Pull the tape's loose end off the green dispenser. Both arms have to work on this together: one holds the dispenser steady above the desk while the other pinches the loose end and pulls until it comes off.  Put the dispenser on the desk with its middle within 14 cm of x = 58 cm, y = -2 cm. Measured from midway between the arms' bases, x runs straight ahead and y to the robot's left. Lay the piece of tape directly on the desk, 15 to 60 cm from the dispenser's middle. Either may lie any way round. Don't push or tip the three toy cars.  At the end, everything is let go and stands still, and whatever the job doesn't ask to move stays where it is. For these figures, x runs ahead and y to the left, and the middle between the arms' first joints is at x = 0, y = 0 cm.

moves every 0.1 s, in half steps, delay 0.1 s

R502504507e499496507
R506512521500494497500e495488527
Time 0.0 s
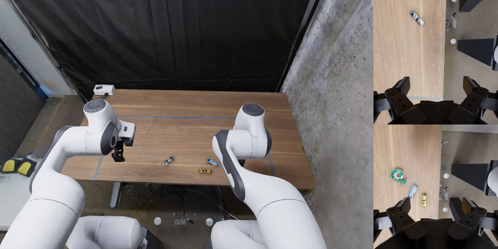C555 R547714350501600497499497400085e544624236 L422708355501600503498503400085e420626234

R514528544500484494500e489476557
R518546567498478493500e487468590
R521562582498474493500e489466613
R521574588500468494500e494472628
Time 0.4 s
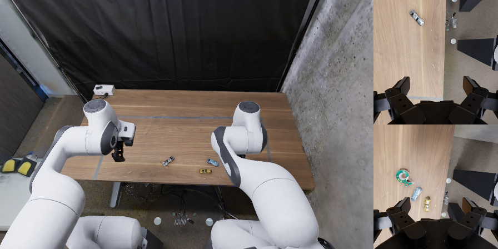C555 R551722361505600496514496401085e543621250 L422708355501600503498503400085e420626234

R518588591498464496500e499482638
R515602588499462499500e508494645
R507612586499462501500e518508649
R500614575500462506500e524520639
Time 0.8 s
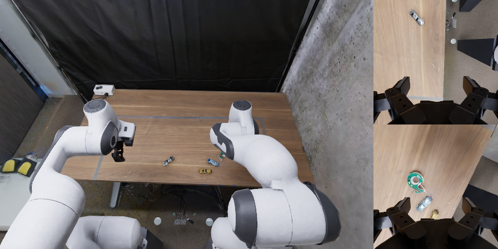C555 R553743379507600497541495409085e545619277 L422708355501600503498503400085e420626234

R495610563501464508500e529528624
R492602552501468508500e531534607
R488588540502474510500e531534589
R488564529502482507500e525528562
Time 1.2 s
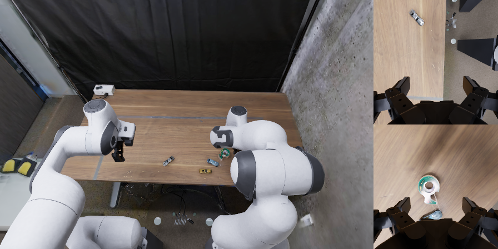C555 R552764389502600499561498421085e550624299 L422708355501600503498503400085e420626234

R491536516502490504500e513518533
R495510506e505506510
hold
hold
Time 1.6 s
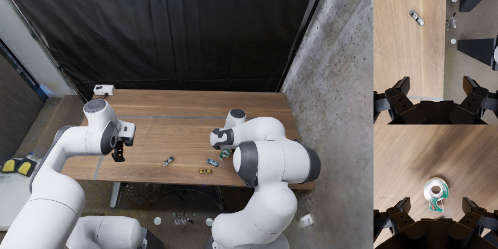C555 R551769391500600500565500424085e552628306 L422708355501600503498503400085e420626234

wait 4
R500526500
R500546500
R499558501
R500544503501500499489
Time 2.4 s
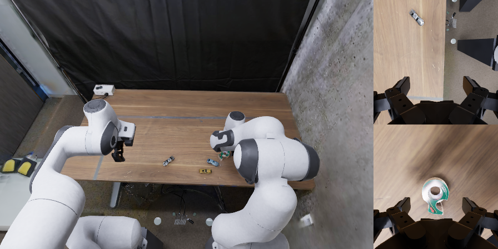C555 R550776390499600499565500424085e553629309 L422708355501600503498503400085e420626234

R500526506501500499489
R500522503500500500493
R500524503
R502520504
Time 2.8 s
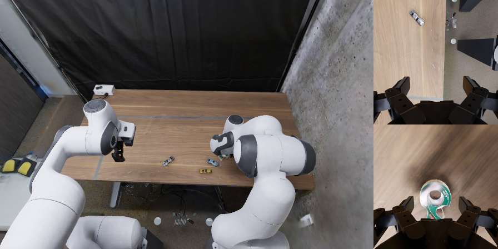C555 R550781390499600499565500424074e555632314 L422708355501600503498503400085e420626234

R500516506
R500516503
R500518503
R500512503
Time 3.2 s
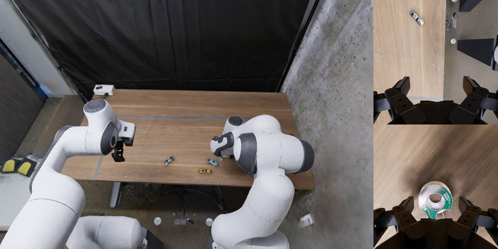C555 R550784390499600499565500424074e555634316 L422708355501600503498503400085e420626234

R502506504501502499460
R500504503501502499460
R499504501500500500460
R500504500500500500460
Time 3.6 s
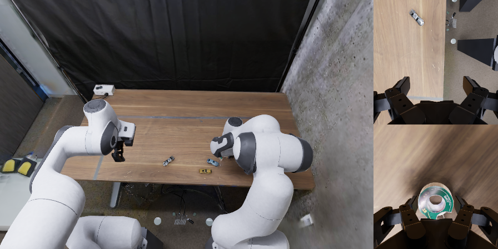C555 R550784391500600500565500424053e555634317 L422708355501600503498503400085e420626234

R500504500500500500460
R500504500500500500460
R500504500500500500460
hold
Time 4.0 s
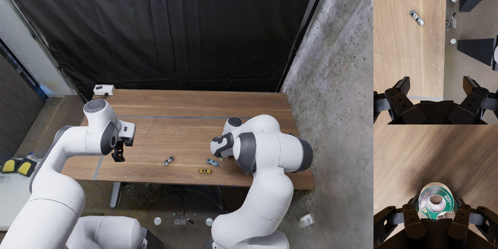C555 R550784391500600500565500424053e555634315 L422708355501600503498503400085e420626236

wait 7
R503478503 L511514515500494494500
R503450503 L523528531499488489500
R499424510500510500490 L533542548498486485500
R494416513500520500490 L534542552497484482500
R490430515499522501490 L533536550499484483500
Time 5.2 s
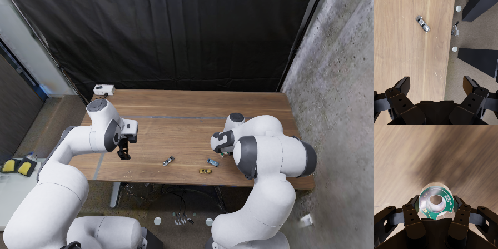C555 R550773393500600501559500419053e553630311 L428715363511599502508502400085e419622245

R481452528499524501490 L531536549499484483500
R469464544497526500490 L536540550499484483500
R461474551499524499490 L534540549502484483500
R453486547499524499490 L534540549502484483500
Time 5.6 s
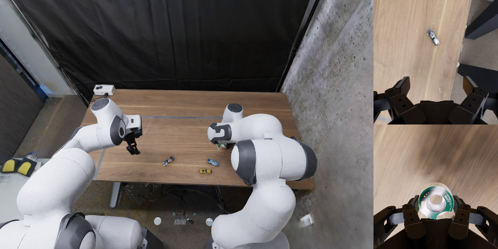C555 R544765401499600500543500410053e551629309 L434723373522597504520500402085e419619258

R451494540500526500490 L536538547502482483500
R444500536499526499490 L534538549502484483500
R438498531499526499490 L534540549503484484500
R438496525499526499490 L538540547505484483500
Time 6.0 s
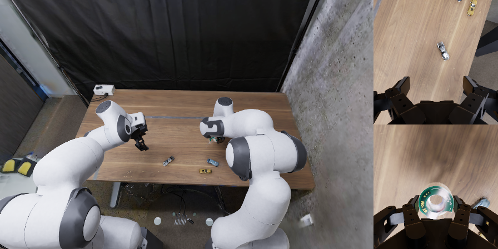C555 R533765408499600500525500403053e547632314 L441731382533594509532498405085e419618271

R437496519500524500490 L537538546505484483500
R436496515500524500490 L538540547505484483500
R434496511499526499490 L538540547505482483500
R433496510499526499490 L541540544506484484500
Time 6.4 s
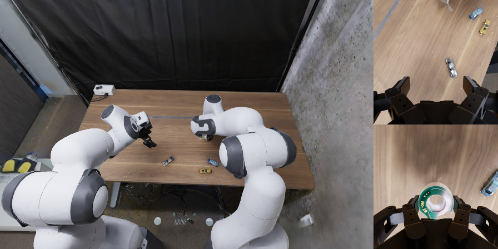C555 R522765411499600500509500400053e544634317 L448738390541590516542496409085e421619282

R433496510501524499490 L544540544506484484500
R435496510501524499490 L544536544508482485500
R441496507499524499490 L541534541508484485500
R462494507499514499490 L526524525505490491500
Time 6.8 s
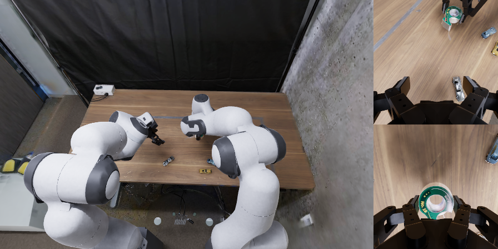C555 R506765413500600500488500401053e538636319 L457747399549583526554495416085e425621294

R472494507500512500490 L518518522504494493500
R475494504500512500490 L517514520504492493500
R465496504500512500490 L522520520504492493500
R470496503500510500490 L519520517504494496500
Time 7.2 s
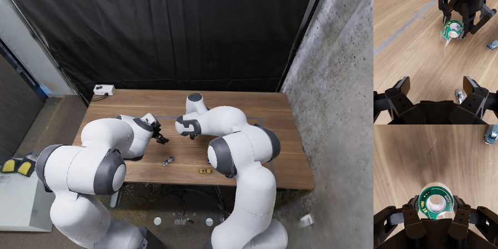C555 R500765414500600500480500402053e535638320 L461751403552580530558493419085e427623300

R483494504500508500490 L515510513504494496500
R486494501 L512508511504496496500
R483496501499506499490 L510510509503496497500
R483496501499506499490 L511510512
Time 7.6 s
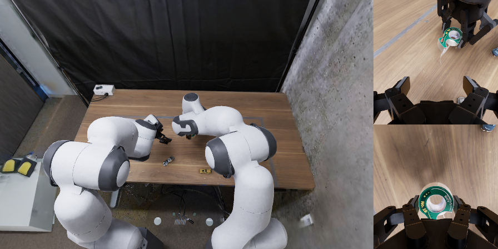C555 R497765414500600500476500403053e534639321 L463752404553578534560493420085e429625303

R486494504500506500490 L511508512501496499500
R487494502 L509508508503496497500
R493494502 L506506505
R496496502 L503504503
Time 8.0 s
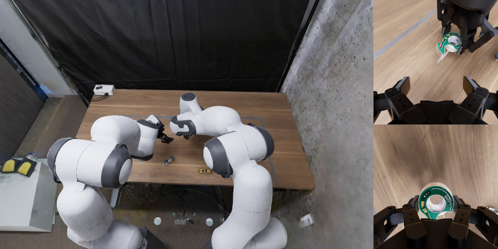C555 R494765414500600500472500404053e533639322 L465754406554576536562493422085e430626305

R499494501
R500494500
R499494499
R499494499
R499494499
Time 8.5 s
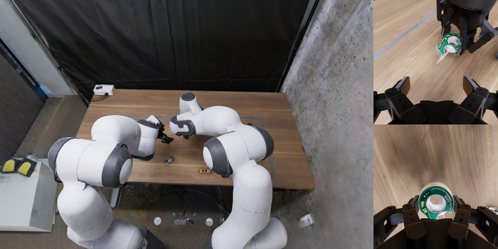C555 R494765415500600500472500404053e532639322 L465754406553576536562493422085e430626305

hold
hold
hold
hold
L509514505500500500469
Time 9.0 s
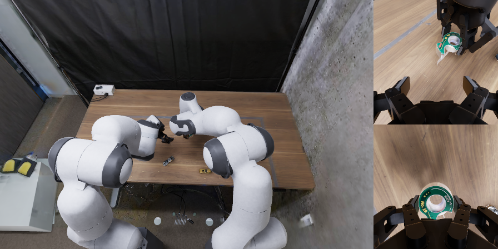C555 R494765414500600500472500404053e532639321 L465754406553576536562493422085e430626306

L518526510500500500469
L516524509500500500473
L513518509500500500460
L510510506500498500461
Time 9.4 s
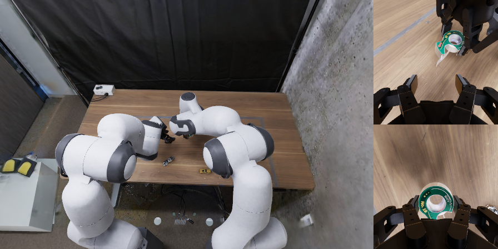C555 R494765414500600500472500404053e532639321 L468758408553577536562493422052e432629310

L512518508500500500471
L512518508501500501481
L509512508500500500491
L509508505
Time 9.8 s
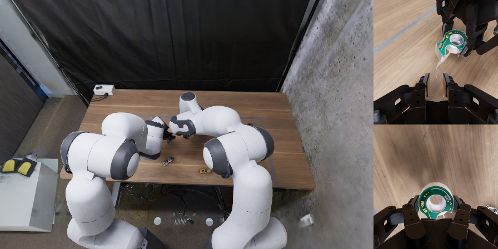C555 R494765414500600500472500404053e532639321 L470761409553577536563493422023e433630313

L509510505
L506510505
L504506504500498500489
L504502501501500501489
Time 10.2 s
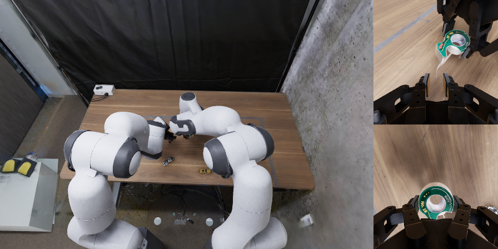C555 R494765414500600500472500404053e532639321 L472763410553577536563492422020e434631314

L503502500501500501480
L501502501500500500488
L500502500500500500491
hold
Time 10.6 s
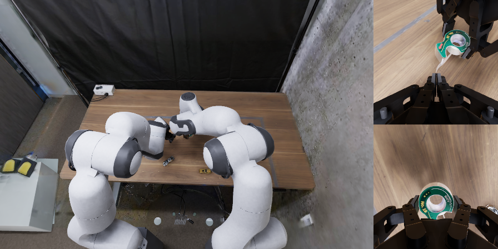C555 R494765414500600500472500404053e532639321 L472764410553577536563493422002e434632315

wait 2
L493500496
L485500492
L477500487
L474500485
L482498484
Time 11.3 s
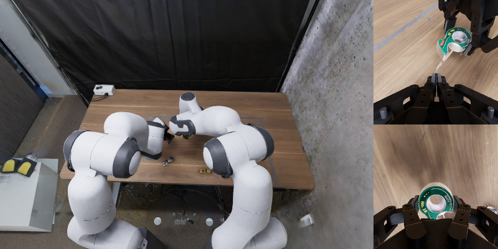C555 R494765414500600500472500404053e532639321 L468764408552577536563493422002e433631314

L489496488
L490496491
L487498491
L487496491
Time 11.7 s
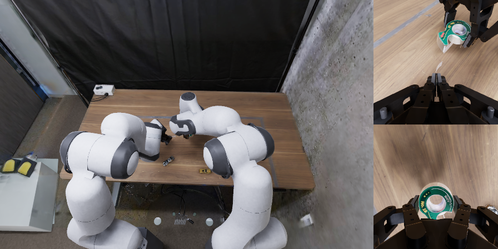C555 R494765414500600500472500404053e533639321 L466764407552577536563493422002e432630313

L488496489
L491496489
L495496493
L500498497
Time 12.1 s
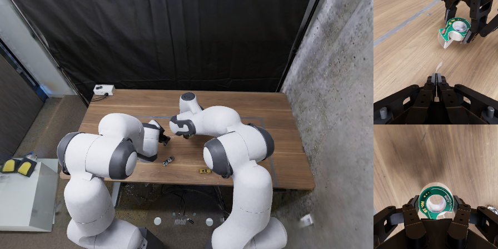C555 R494765414500600500472500404053e533639321 L464764405553577536563493422002e431629312

hold
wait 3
R500516500 L473506497
R500532500 L446516495
R499546501 L429526493
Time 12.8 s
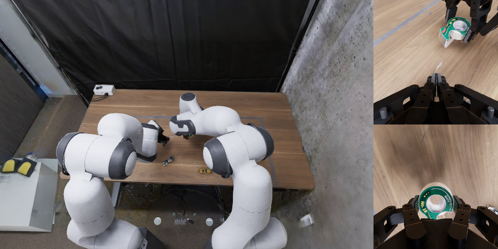C555 R494768414500600500472500404053e532640323 L459765405552577536563494423002e430630313

R500546503 L435532496
R500540503 L442536497
R500528503 L459526498
R500524503 L472528502
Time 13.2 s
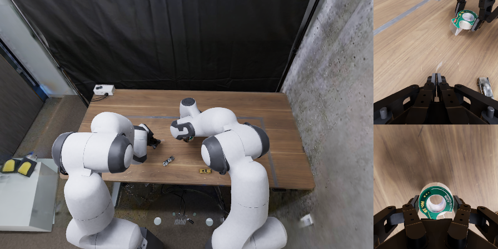C555 R494776414500600500472500404053e531644326 L446771404553577536563493423002e427632316

R499522501 L483532501
R500524500 L484540500
R500520500 L485530502
R501514501 L489520504
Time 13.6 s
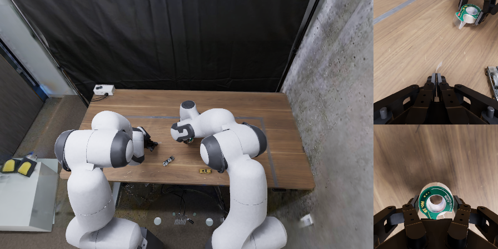C555 R494781414500600500472500404053e531646328 L443778404553577536563493422002e426634320

R500508503 L492516501
R499510501 L492518501
R499510501 L492514503
R501510501 L492514503
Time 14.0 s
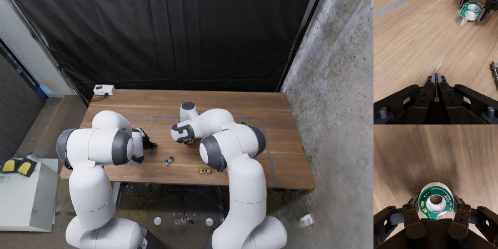C555 R494783414500600500472500404053e530648329 L441780404553577536563493422002e425636322

R501506501 L496510502
R500506500 L499510501
R499506501 L500510503
R499506501 L500510500
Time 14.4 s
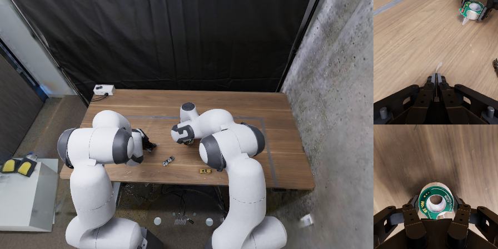C555 R494784414500600500472500404053e530648330 L441782404553577536563493422002e425637324

L500506500
hold
hold
hold
R501498499500500500532 L500498500500500500540
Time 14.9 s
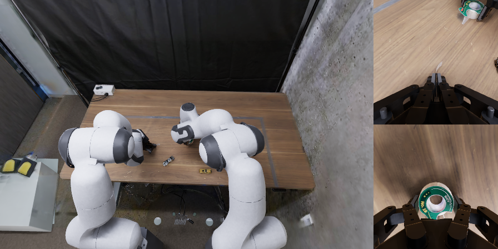C555 R494784415500600500472500404053e530649330 L440783404553577536563493422002e425637324

R501498499500500500532 L500498500500500500540
R501496499500500500532 L500496500500500500540
R500496500500500500523 L500498500500500500537
R500482500500500500514 L496486496500500500540
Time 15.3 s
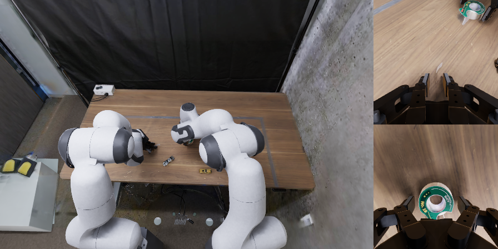C555 R494784415500600500472500404080e530648329 L440782404553577536563493422033e425637323

R501470499500500500505 L493474493500500500535
R501436496 L481440486500500500540
R500412494 L475418480499500499534
R498392496 L469400475499500499525
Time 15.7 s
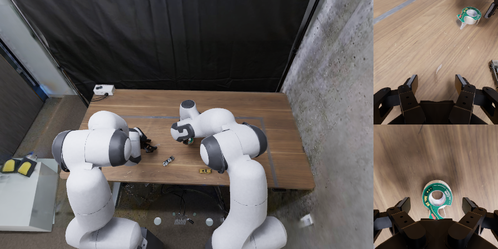C555 R494773415500600501472501404085e531643325 L437772402553576537563494423070e423631315

R501390496 L470398474499502499515
R501404496 L473408476499502501506
R501414496 L476418479
R498454496 L488458487
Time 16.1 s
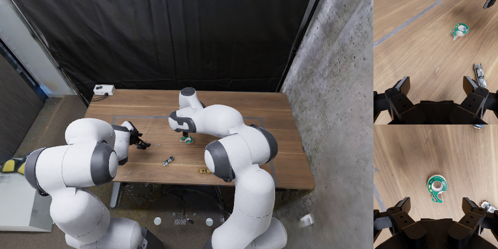C555 R494752415500600501472501404085e533635317 L431752398553576537563494422085e420623300

R498488496 L497490492
R499510499 L501510499
R499506501 L501504501
R499496501 L500498503
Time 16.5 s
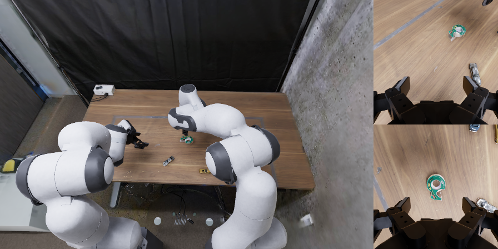C555 R494751415500600501472501404085e534634315 L431751397553577536562493422085e419621296

R499496499
hold
hold
hold
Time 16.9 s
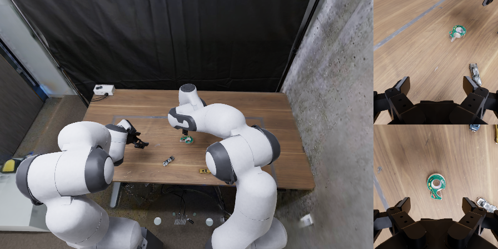C555 R494751415500600500472500404085e534634315 L431751397553577536562493422085e420621296

hold
hold
hold
hold
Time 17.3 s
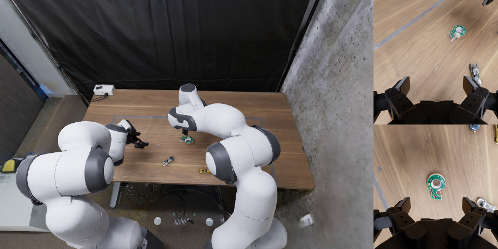C555 R494751415500600500472500404085e534634315 L431751397553577536562493422085e420621296

hold
hold
hold
hold
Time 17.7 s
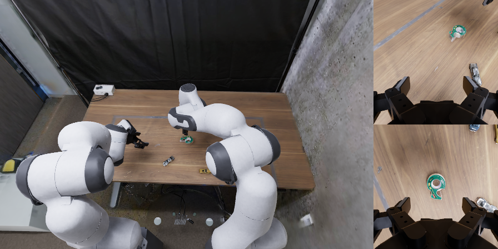C555 R494751415500600500472500404085e534634315 L431751397553577536562493422085e420621296

hold
hold
hold
hold
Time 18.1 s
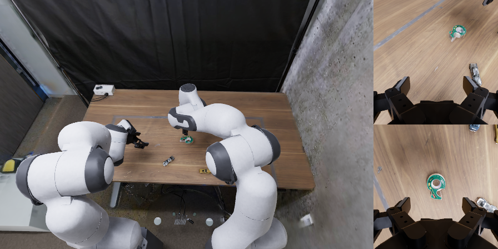C555 R494751415500600500472500404085e534634315 L431751397553577536562493422085e420621296

done
